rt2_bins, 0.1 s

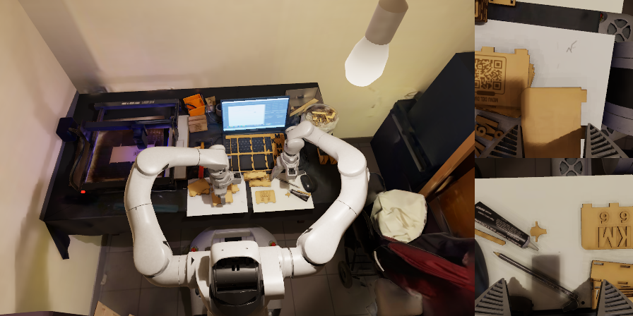R 500 -272 81, -1 0 -100, 3 100 0, 102. L 425 44 57, 0 0 -100, -99 -13 0, 67. Camera -165 7 1399, 52 -3 -86, -7 -100 0

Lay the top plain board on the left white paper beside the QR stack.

0 128 128 128 128 128 128 34 124 119 123 128 129 121 119
